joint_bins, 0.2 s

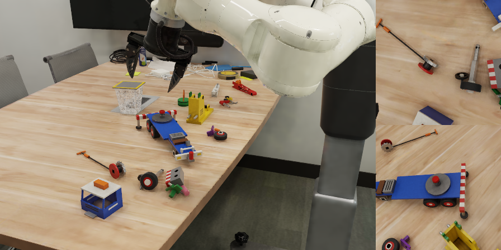R joints -47 -19 67 -96 39 59 66, 451 -264 330, 35 62 -70, 74 -64 -20, 90. L joints 30 -18 -47 -110 4 44 -86, 434 278 293, 34 -16 -93, -93 -20 -31, 90. Camera 47 1043 529, 33 -86 -38, -93 -36 -1

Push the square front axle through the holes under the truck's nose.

199 116 52 147 107 128 155 254 48 126 220 138 114 122 130 255
